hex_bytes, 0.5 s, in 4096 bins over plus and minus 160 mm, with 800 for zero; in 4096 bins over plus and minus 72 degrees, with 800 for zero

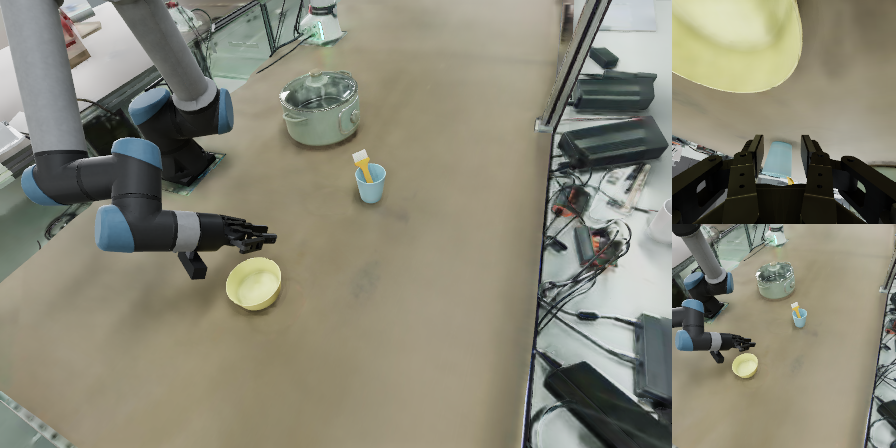R -220 561 468, 66 63 41, -63 16 76, 34. Camera 650, -8 75 65, 99 11 0

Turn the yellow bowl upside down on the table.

A0B8335FB9608518B7982
